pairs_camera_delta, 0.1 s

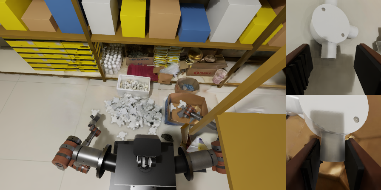R 420 141 1483, 25 -10 96, 81 -52 -26, 23. L -507 234 1606, -17 -22 96, 64 -77 -6, 42. Camera 1607, 2 -47 -88

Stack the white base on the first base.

R: position x=-67 y=-26 z=-1 rotation rx=+2.6 ry=-5.3 rz=-10.4 grip=-23 | L: position x=+0 y=+0 z=+0
